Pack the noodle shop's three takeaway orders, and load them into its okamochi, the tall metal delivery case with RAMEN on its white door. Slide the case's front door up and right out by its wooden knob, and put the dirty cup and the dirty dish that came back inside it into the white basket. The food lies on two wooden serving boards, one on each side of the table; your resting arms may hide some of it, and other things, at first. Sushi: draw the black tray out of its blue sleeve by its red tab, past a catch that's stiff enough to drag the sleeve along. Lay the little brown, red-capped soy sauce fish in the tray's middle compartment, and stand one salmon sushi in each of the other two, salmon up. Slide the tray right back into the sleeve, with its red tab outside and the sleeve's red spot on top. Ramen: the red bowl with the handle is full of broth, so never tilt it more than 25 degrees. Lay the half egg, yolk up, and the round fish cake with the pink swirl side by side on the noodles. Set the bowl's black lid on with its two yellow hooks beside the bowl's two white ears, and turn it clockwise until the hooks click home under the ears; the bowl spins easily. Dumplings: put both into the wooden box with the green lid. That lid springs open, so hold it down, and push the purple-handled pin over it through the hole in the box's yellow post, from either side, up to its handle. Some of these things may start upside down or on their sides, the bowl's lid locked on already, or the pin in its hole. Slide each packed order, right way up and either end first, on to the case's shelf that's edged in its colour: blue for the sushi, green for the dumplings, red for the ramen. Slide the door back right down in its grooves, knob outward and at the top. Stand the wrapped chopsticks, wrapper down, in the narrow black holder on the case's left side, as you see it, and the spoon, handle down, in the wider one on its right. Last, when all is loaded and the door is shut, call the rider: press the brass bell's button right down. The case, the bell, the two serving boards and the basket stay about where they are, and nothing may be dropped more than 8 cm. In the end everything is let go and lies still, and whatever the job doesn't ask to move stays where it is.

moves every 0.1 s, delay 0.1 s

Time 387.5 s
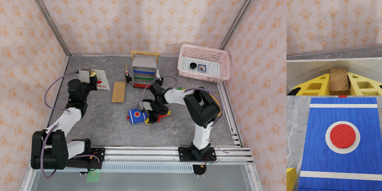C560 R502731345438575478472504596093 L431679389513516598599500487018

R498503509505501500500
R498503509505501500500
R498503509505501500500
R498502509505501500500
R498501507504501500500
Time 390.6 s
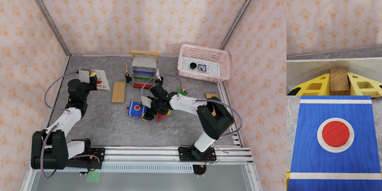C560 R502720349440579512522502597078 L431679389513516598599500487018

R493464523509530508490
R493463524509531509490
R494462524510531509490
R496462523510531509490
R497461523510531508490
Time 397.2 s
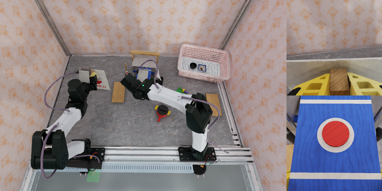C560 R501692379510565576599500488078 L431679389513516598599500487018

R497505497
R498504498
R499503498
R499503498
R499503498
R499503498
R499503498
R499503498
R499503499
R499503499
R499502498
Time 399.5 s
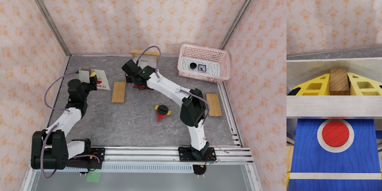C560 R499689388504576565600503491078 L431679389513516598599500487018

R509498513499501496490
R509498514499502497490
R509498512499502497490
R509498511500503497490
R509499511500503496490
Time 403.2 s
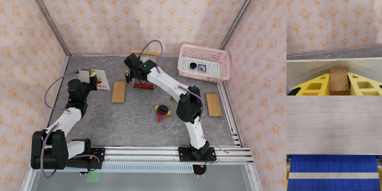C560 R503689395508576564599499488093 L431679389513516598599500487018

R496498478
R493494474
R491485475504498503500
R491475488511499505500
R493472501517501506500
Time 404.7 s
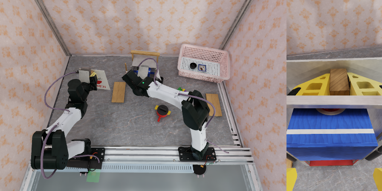C560 R502693388513559579599498486093 L431679389513516598599500487018

R496484496504497502500
R496485495504497502500
R496485495504497502500
R496487496503498502500
R497491498
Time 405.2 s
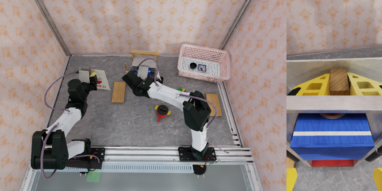C560 R501689386510557581599500487093 L431679389513516598599500487018

R499498500
hold
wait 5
R500501500500500500492
R500501500500500500492
R500501500500500500484
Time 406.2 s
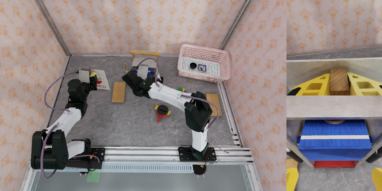C560 R501689386510557582599500488085 L431679389513516598599500487018

R500501500500500500484
R500501500500500500484
R500501500500500500484
R500501500500500500484
R500502500500500499484
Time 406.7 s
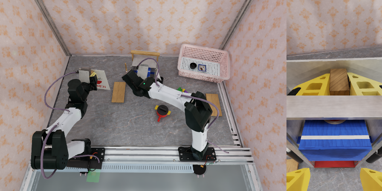C560 R501689386510556582599500488054 L431679389513516598599500487018

R500502500500500499484
R500502500500500499488
R500502500500500499495
R500502500
R500502500
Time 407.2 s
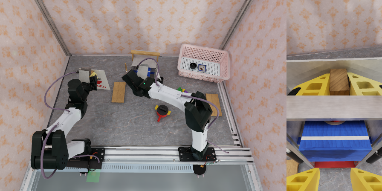C560 R501688387510556582599500488037 L431679389513516598599500487018

R500502500
R500502505
R500502510499499500500
R501502515
R501502519
R501503523
R500503525
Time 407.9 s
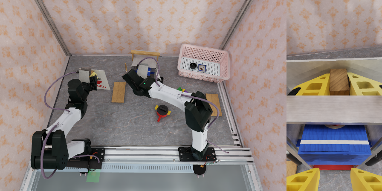C560 R502688389511555583599498488037 L431679389513516598599500487018

R497502524498499502500
R496501522499499503500
R496500521499499503500
R497501517499499503500
R497501517499499503500
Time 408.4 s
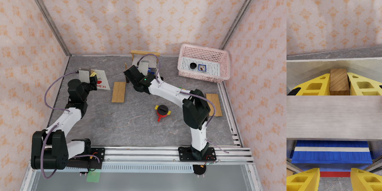C560 R503689394511556582599497488037 L431679389513516598599500487018

R498501517499499503500
R498501519499500504500
R498501519499500504500
R498501516499500504500
R497501513499500503500
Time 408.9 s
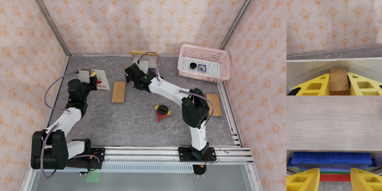C560 R503689397511556582599497488037 L431679389513516598599500487018

R497501511499500503500
R497501511499500503500
R498502510499500503500
R498502510499500503500
R498502508
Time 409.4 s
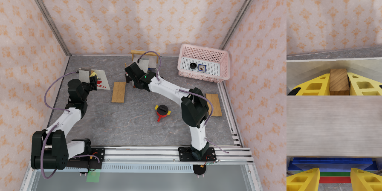C560 R503688398511556582599499488037 L431679389513516598599500487018

R498502505
R498501502
hold
hold
hold
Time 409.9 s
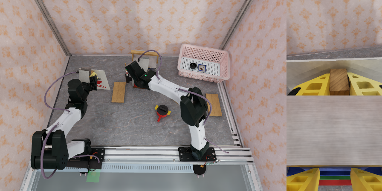C560 R503689400510557582599500488037 L431679389513516598599500487018

hold
R500499494
R500499487501502501500
R498500474
R499500463
R498498456500500499500
R499489458
R506483471503501500500
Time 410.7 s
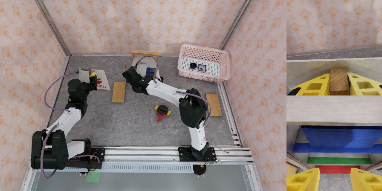C560 R498693391507558581600500490037 L431679389513516598599500487018

R513485481502503499500
R515490486501503498500
R514493488501503497500
R514493488501503497500
R514493488501503497500
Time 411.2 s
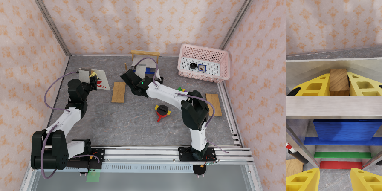C560 R498691389507557582599502490037 L431679389513516598599500487018

R511493489501502497500
R506493492
R503497496
R501502498
R504507495498502500500
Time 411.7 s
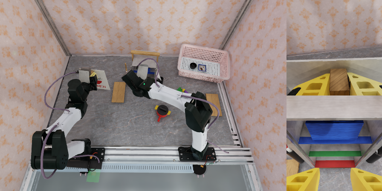C560 R501688386510556582599500488037 L431679389513516598599500487018

R506509490497504502500
R511514479496506503500
R514516469496507503500
R513514470496506503500
R513514470496507504500
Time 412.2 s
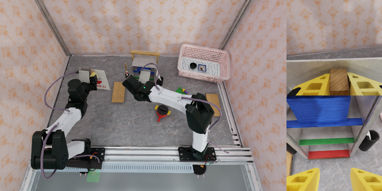C560 R505694377514560579598500482037 L431679389513516598599500487018

R514516469496508504500
R517519465495508503500
R512514474496506502500
R513514473496506502500
R514516471495507502500
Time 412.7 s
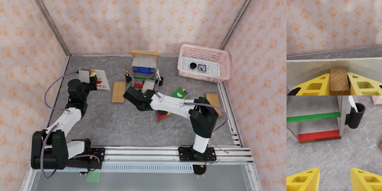C560 R509699366517564575597504475037 L431679389513516598599500487018

R517521463494507502500
R513516472495506501500
R514517471494506501500
R514518469494507502500
R517522461492507502500
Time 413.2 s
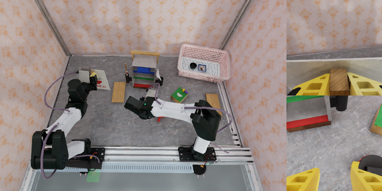C560 R513705354521567571595505468037 L431679389513516598599500487018

R513518469493506501500
R513519469492506501500
R514520466492506501500
R516524460491506501500
R514519467491505500500
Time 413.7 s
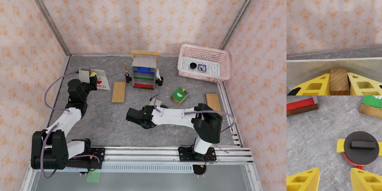C560 R517712342522571567593506464037 L431679389513516598599500487018

R513519473492505500500
R513519478492504499500
R513521478493503498500
R511519480493502498500
R508515484494502499500
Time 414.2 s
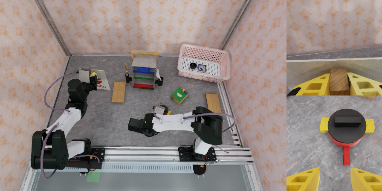C560 R520717334523574564592505460037 L431679389513516598599500487018

R508513491494501498500
R507512496495501498500
R507511499496501498500
R506511501496501498500
R505511502496500498500
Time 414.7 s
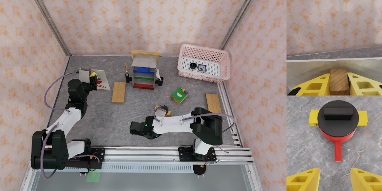C560 R522720332525574562591503460037 L431679389513516598599500487018

R506511503496500498500
R505510503496500498500
R503508502496500498500
R501506501496500498500
R501506500496500498500
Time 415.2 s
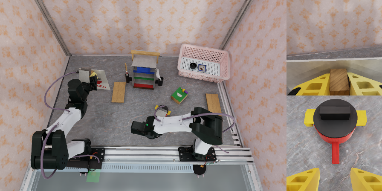C560 R523722333525574562591503459037 L431679389513516598599500487018

R501506500496500498500
R501506500496500498500
R501505500497499498500
R500505500497499498500
R500504499
R500503499
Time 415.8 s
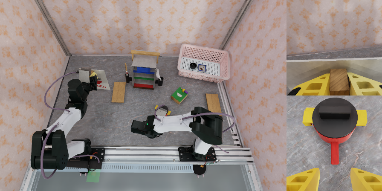C560 R524722333526576560591501460037 L431679389513516598599500487018

R500503500
hold
hold
hold
hold
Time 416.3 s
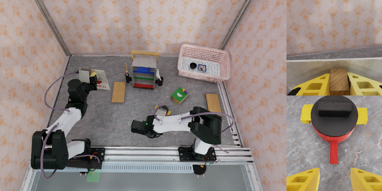C560 R524723333526576559592500460037 L431679389513516598599500487018

hold
R497504505501500502500
R495509510502499503500
R498514512
R502516512
R505515510
R503510508
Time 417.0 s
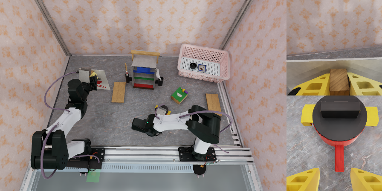C560 R524727337525576560591502459037 L431679389513516598599500487018

R503508506501499499500
R504507505
R507508504500500498500
R509508503
R509508503500501497500
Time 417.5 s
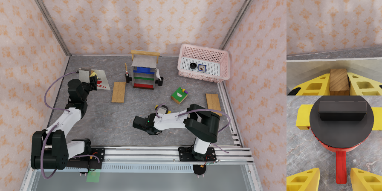C560 R525730339525576559591502459037 L431679389513516598599500487018

R507507502
R505505501
R504502500
R503501500
R504501500
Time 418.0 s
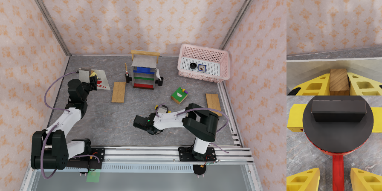C560 R526731339526576559591501459037 L431679389513516598599500487018

R503501500
R503500500
hold
hold
hold
